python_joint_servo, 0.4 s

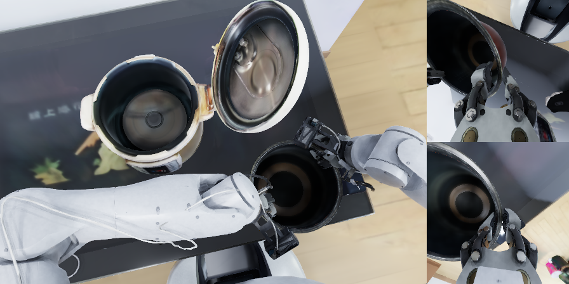R joints -83 -19 71 -124 -33 -6 62, 343 -269 133, 31 24 -92, 71 -70 6, 16. L joints 5 -75 15 -108 70 -47 -27, 221 -86 136, -13 -38 -92, -35 88 -31, 18. Camera 237 35 919, 23 -5 -97, -22 -98 0
right.servo_j([-1.453, -0.340, 1.243, -2.159, -0.577, -0.106, 1.081])
right.gripper.move(0.016)
left.servo_j([0.094, -1.301, 0.258, -1.888, 1.214, -0.826, -0.468])
left.gripper.move(0.018)

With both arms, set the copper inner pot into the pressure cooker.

right.servo_j([-1.319, -0.491, 1.138, -2.313, -0.650, 0.130, 1.322])
right.gripper.move(0.000)
left.servo_j([-0.071, -1.080, 0.333, -2.072, 1.294, -0.857, -0.260])
left.gripper.move(0.000)
